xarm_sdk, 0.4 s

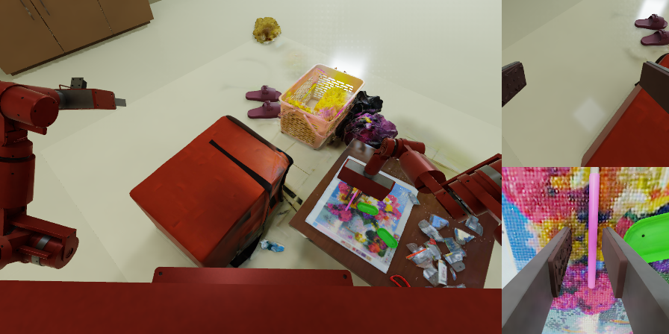R 562 -379 22, 0 0 -100, -59 -81 0, 24. L 646 419 407, 75 2 -66, 3 -100 0, 94. Base. Camera 113 -5 841, 59 2 -81, 2 -100 -1
right.set_servo_cartesian([562.1, -378.6, 21.9, -179.9, 0.4, -36.0])
right.set_gripper_position(218)
left.set_servo_cartesian([646.2, 418.7, 407.0, 179.9, -48.5, 1.7])
left.set_gripper_position(850)
base.move(0.0, 0.0, 0.0)

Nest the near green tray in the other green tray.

right.set_servo_cartesian([562.1, -387.0, 46.4, -179.6, 0.6, -35.4])
right.set_gripper_position(216)
base.move(-0.1, 0.0, 0.0)
